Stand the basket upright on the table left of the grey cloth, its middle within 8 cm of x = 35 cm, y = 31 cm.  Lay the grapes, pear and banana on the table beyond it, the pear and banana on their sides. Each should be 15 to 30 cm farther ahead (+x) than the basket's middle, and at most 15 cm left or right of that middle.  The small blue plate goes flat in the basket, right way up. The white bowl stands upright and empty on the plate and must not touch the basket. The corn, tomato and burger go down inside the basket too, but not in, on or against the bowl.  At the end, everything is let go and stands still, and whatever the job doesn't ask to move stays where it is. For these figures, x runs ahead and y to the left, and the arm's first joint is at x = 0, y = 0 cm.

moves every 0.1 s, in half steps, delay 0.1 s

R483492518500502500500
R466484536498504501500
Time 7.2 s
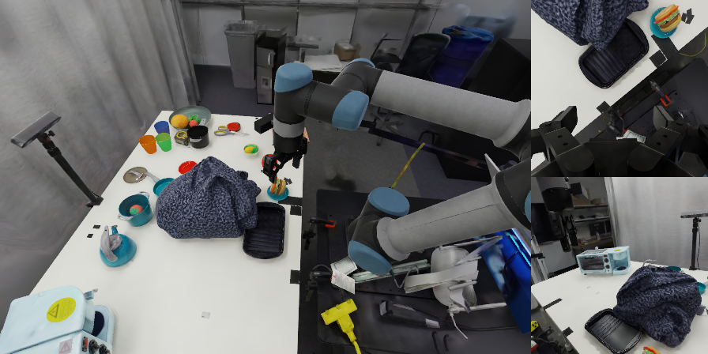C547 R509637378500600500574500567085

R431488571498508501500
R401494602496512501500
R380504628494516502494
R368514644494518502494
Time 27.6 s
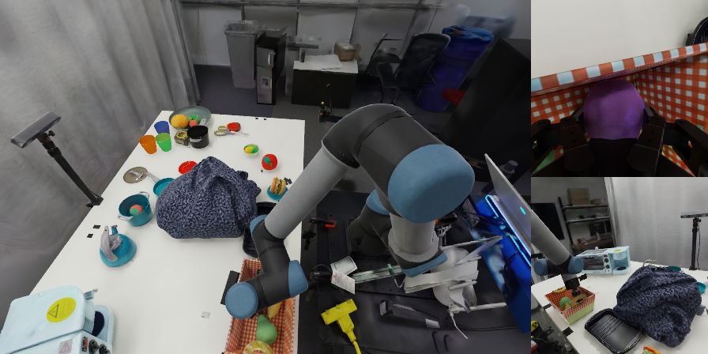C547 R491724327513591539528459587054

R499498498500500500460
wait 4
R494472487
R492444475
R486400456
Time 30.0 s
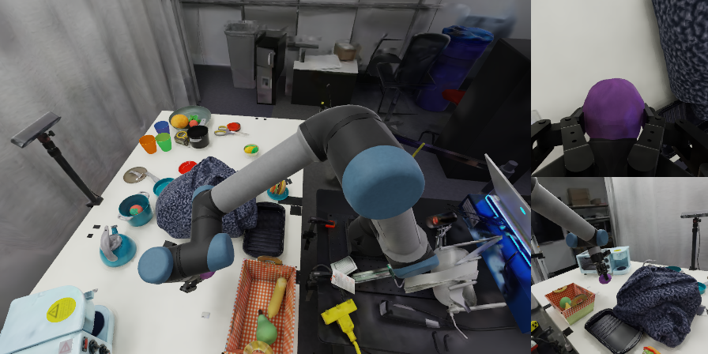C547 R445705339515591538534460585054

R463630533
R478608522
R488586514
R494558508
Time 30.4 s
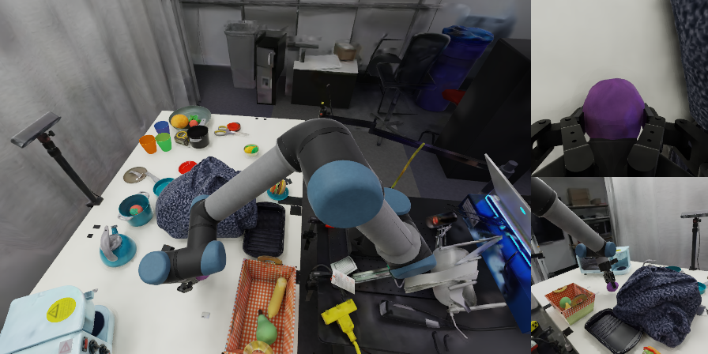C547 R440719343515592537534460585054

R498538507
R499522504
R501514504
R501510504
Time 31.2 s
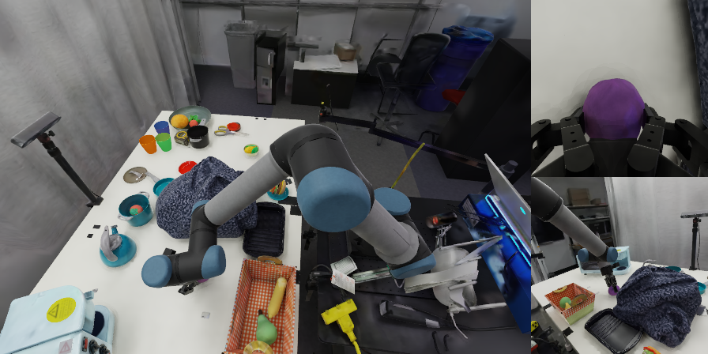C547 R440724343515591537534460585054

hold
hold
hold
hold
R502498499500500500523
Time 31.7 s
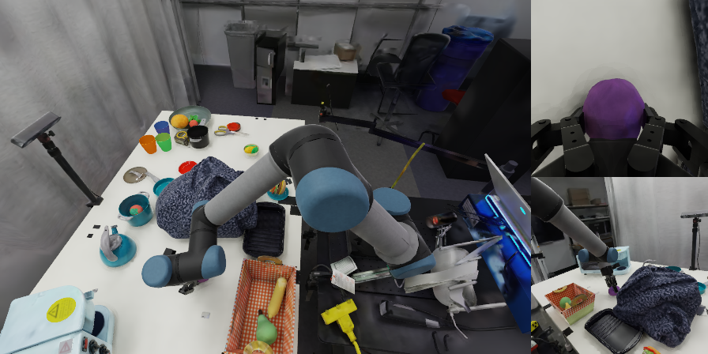C547 R440724343515591537534460585054

R502498499500500500523
R502496499500500500523
R499496498500500500523
R498468486500502500520
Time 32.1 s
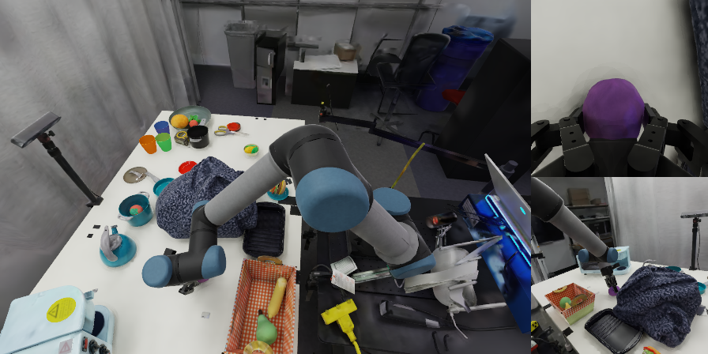C547 R440724343515591537534459585065

R496442474500504500505
R515406444494518502500
R536376417490532501500
R573370394484552503500
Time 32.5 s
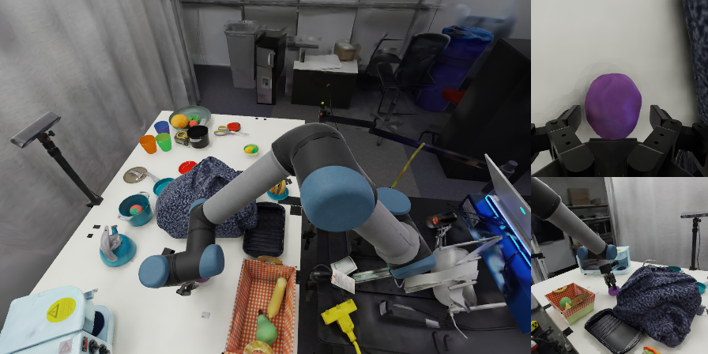C547 R441718340517592536538460584077

R604374380478568505500
R633390372475582508500
R655408369472590511500
R668422369471594514500
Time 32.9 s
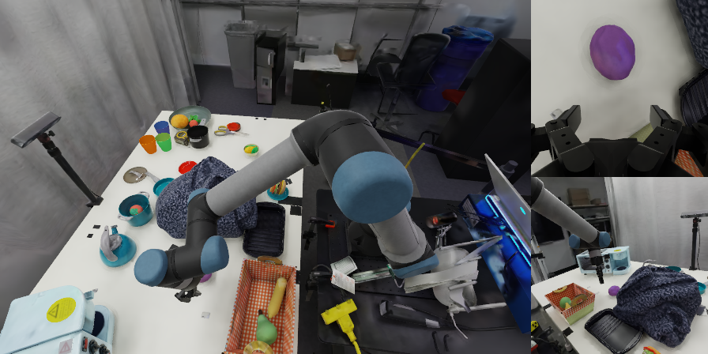C547 R452706328523594524558467575077

R675434371471598516500
R667444380474592517500
R657452388476588516500
R637462403480576517500
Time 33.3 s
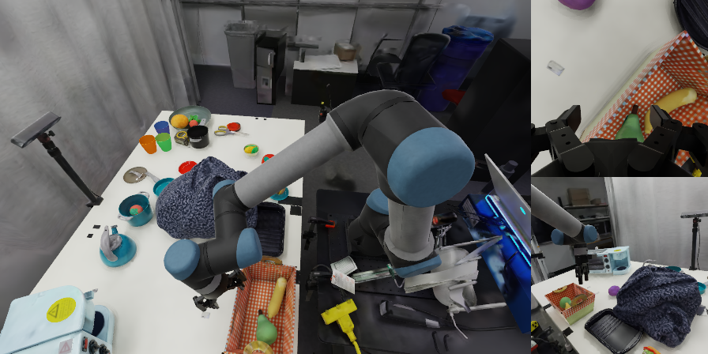C547 R472698313523597504584478549077

R619470415482564516500
R592482434487550513500
R570492450490536509500
R544496467494524506500
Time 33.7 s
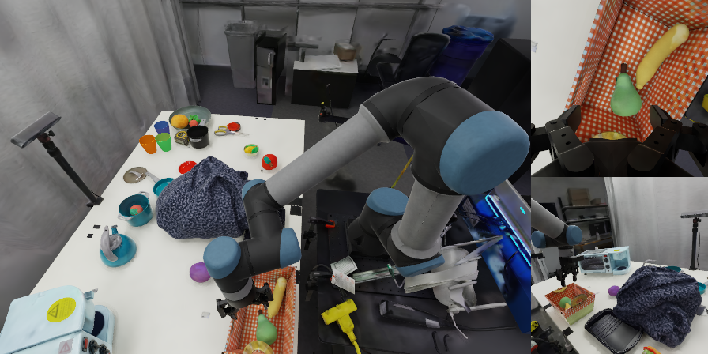C547 R488694302515598491597487523077

R527496479495514504500
R513496487497506503500
R506496494
R503496495
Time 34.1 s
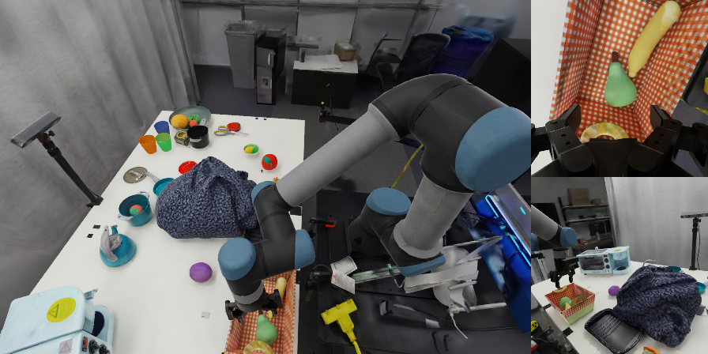C547 R491695300513598488598489517077

R501496497
R501496497
R501496497
hold
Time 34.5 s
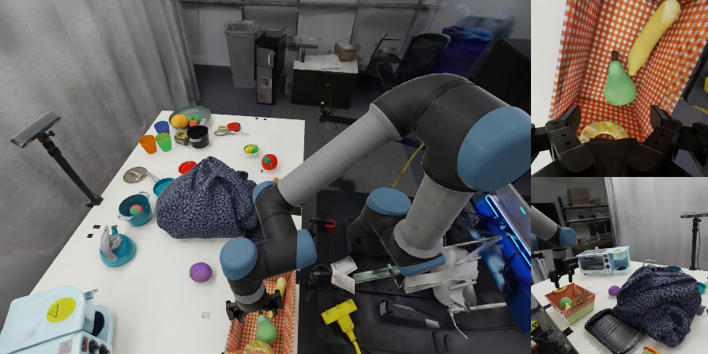C547 R491694299513598488598490517077

hold
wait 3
R501512504493492498500
R502522508484482495500
R508550504477474495500
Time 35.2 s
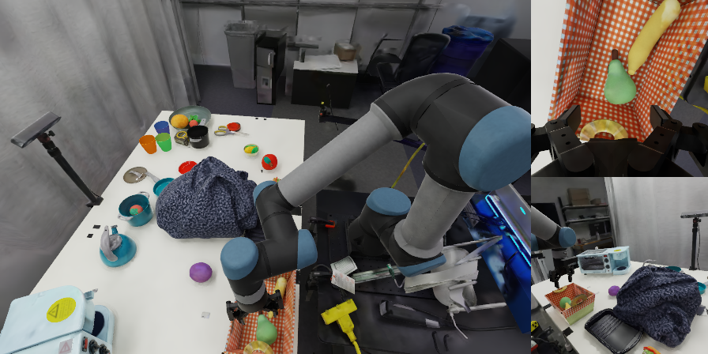C547 R491694299513598487598490519077

R513576502474470492500
R517592494479476494500
R519602487485484494500
R520606483491492497500
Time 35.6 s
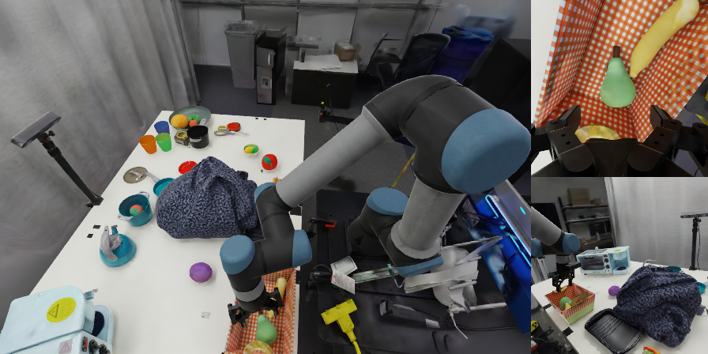C547 R493703299517596479595490531077

R521608481495496497500
R521604481
R521600481
R518584484
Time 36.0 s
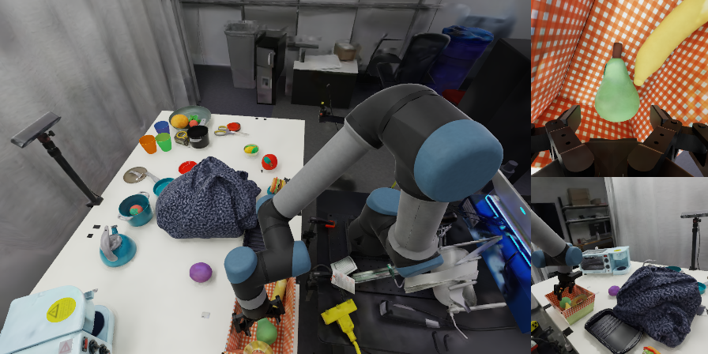C547 R495713297518596477594490533077

R516572484
R511550490
R508534493
R505522496
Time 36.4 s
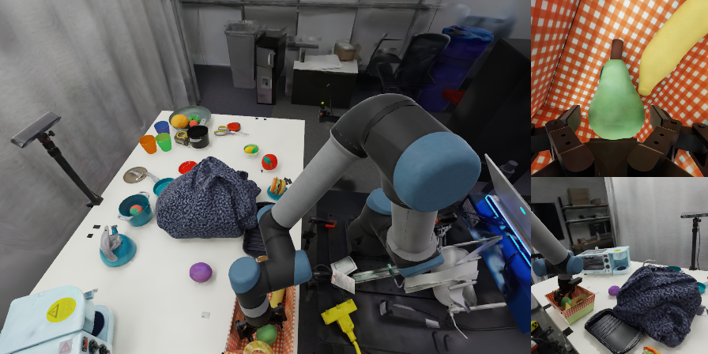C547 R496722295518596477594490533077

R504514499
R504508499502500499460
R503506501502500499460
R503504501502500499460
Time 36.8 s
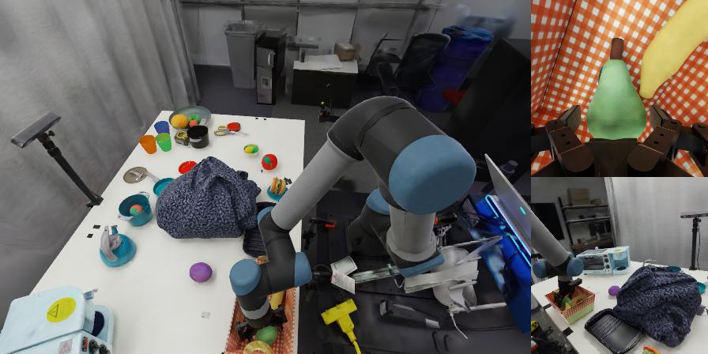C547 R497723294518596477594490533077

hold
R501500502500500500460
R501498502500500500460
R500498500500500500460
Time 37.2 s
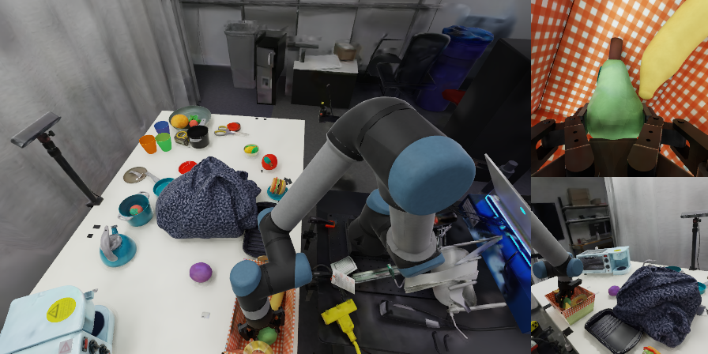C547 R497724294519596478594489533051

R500498500500500500460
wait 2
R494472506
R487444513
R478398524
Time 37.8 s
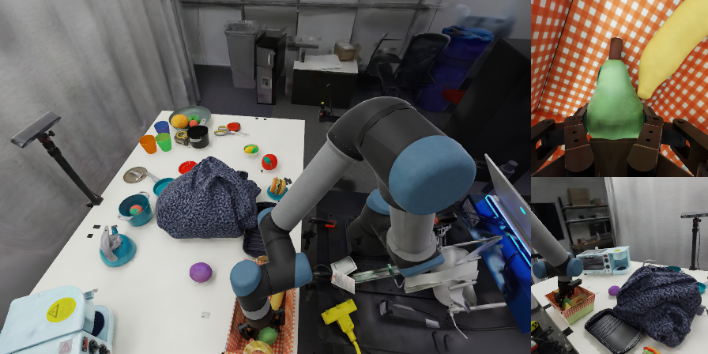C547 R497723295519596478594489533051

R469360533
R454332538498494501490
R440316541498488501490
R407334532499466503490
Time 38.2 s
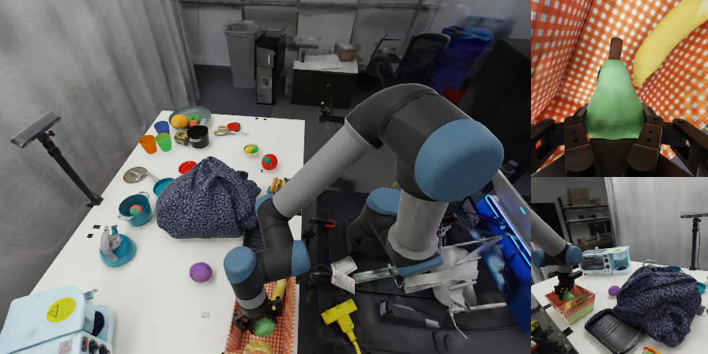C547 R494709298519596478594489534051

R380356525499446503490
R355416507499424503490
R340470493501408502490
R338528480500400500490
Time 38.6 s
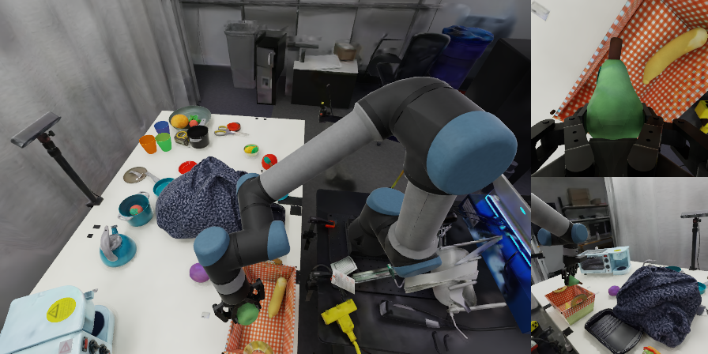C547 R479691301524596483583490555051

R338572467500396500490
R344604461500396500490
R349622457500398500490
R364628458500408500490
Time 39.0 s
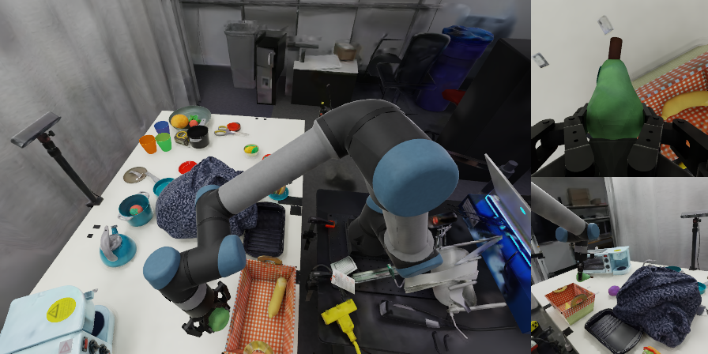C547 R462698298528596493557490582051

R378630462500416500490
R403620468499434498490
R425612476499448498490
R450592483500466500490
